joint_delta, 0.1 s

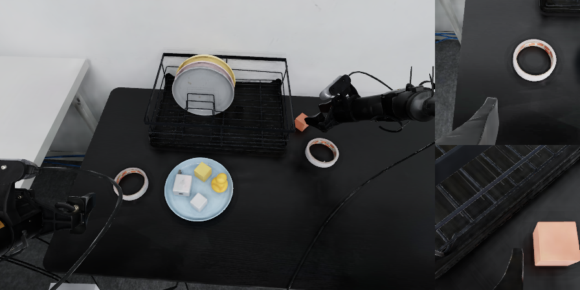R joints -7 136 -86 69 37 -108, 520 -239 87, 48 51 -71, 72 -69 -1, 62. L joints 5 29 -24 -5 49 6, 169 295 259, 64 -2 -77, -3 -100 0, 98. Camera 12 26 671, 56 2 -83, 4 -100 0

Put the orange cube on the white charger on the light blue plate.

R505514489507495495501 L500500500500500500501
